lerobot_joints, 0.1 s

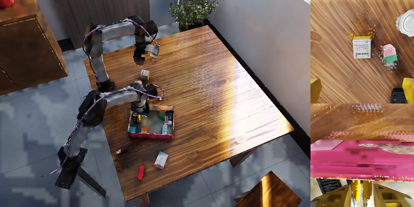R joints 54 134 108 -64 -4 -47, 258 139 24, -5 4 -100, 98 18 -4, 21. L joints 47 91 82 -78 4 47, 204 433 173, 9 0 -100, 0 -100 0, 93. Camera 495 -430 1084, -14 53 -84, 97 24 -1
{"right_j1.pos": 53.6, "right_j2.pos": 133.7, "right_j3.pos": 107.9, "right_j4.pos": -63.8, "right_j5.pos": -3.7, "right_j6.pos": -46.9, "right_grip.pos": 22, "left_j1.pos": 47.3, "left_j2.pos": 90.7, "left_j3.pos": 82.2, "left_j4.pos": -78.1, "left_j5.pos": 3.9, "left_j6.pos": 47.1, "left_grip.pos": 100}

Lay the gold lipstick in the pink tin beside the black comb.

{"right_j1.pos": 54.5, "right_j2.pos": 131.8, "right_j3.pos": 104.9, "right_j4.pos": -61.4, "right_j5.pos": -1.9, "right_j6.pos": -45.0, "right_grip.pos": 16, "left_j1.pos": 47.3, "left_j2.pos": 90.7, "left_j3.pos": 82.2, "left_j4.pos": -78.1, "left_j5.pos": 3.9, "left_j6.pos": 47.1, "left_grip.pos": 100}
